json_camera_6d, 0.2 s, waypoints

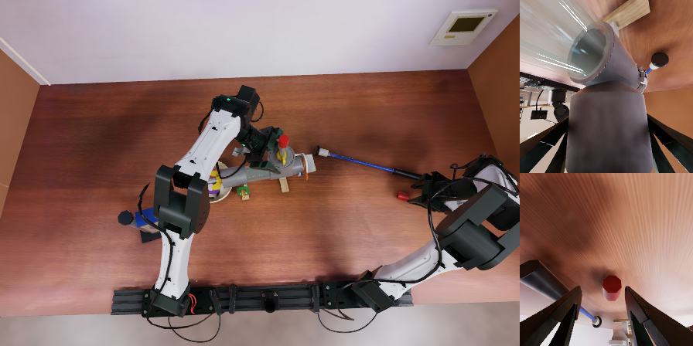R 470 66 901, -36 16 92, -38 88 -30, 48. L 60 -36 825, 72 48 50, 36 -88 32, 74. Camera 903, -1 -35 -94
{"right": {"position": [0.470, 0.066, 0.901], "rotation": [0.853, 0.455, 0.255, -0.379, 0.877, -0.296], "gripper": 0.048}, "left": {"position": [0.060, -0.036, 0.825], "rotation": [-0.587, 0.050, 0.808, 0.364, -0.875, 0.319], "gripper": 0.074}}

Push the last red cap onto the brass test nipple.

{"right": {"position": [0.455, 0.074, 0.911], "rotation": [0.848, 0.458, 0.269, -0.365, 0.870, -0.330], "gripper": 0.048}, "left": {"position": [0.049, -0.024, 0.850], "rotation": [-0.656, 0.039, 0.753, 0.365, -0.858, 0.362], "gripper": 0.063}}
